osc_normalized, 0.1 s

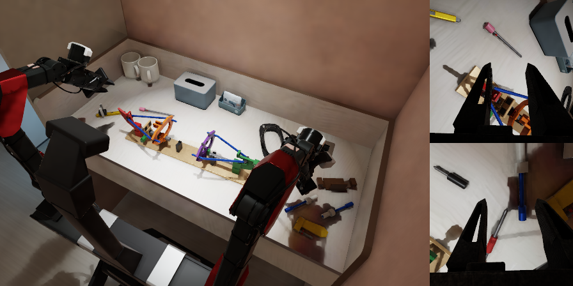R 378 -389 102, 34 -17 -92, -61 -79 -8, 44. L 346 343 199, 70 4 -71, 62 -52 59, 30. Camera -192 -428 854, 57 35 -74, 52 -85 0

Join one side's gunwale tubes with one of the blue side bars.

[0.005, -0.048, -0.048, -0.035, 0.018, 0.022, 0.12, 0.000, 0.000, 0.000, 0.000, 0.000, 0.000, 0.41]
